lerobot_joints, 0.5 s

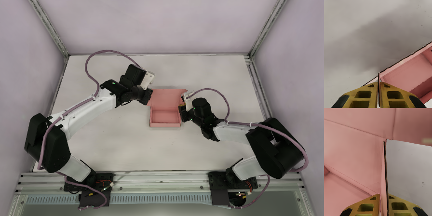R joints 32 86 28 27 2 4, 332 -104 82, 74 43 -52, 47 -88 -6, 2. L joints -35 92 72 -33 -1 -3, 349 57 166, 50 -35 -79, -54 -84 3, 0. Camera -112 -3 852, 49 -1 -87, -1 -100 0
{"right_j1.pos": 31.9, "right_j2.pos": 85.7, "right_j3.pos": 27.5, "right_j4.pos": 27.1, "right_j5.pos": 2.0, "right_j6.pos": 4.0, "right_grip.pos": 2, "left_j1.pos": -35.3, "left_j2.pos": 91.6, "left_j3.pos": 72.1, "left_j4.pos": -32.7, "left_j5.pos": -0.5, "left_j6.pos": -3.3, "left_grip.pos": 0}

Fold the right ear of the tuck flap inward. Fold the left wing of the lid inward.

{"right_j1.pos": 43.4, "right_j2.pos": 89.5, "right_j3.pos": 33.1, "right_j4.pos": 20.2, "right_j5.pos": 28.6, "right_j6.pos": 19.6, "right_grip.pos": 0, "left_j1.pos": -42.8, "left_j2.pos": 93.2, "left_j3.pos": 73.9, "left_j4.pos": -35.4, "left_j5.pos": -16.9, "left_j6.pos": -23.5, "left_grip.pos": 0}
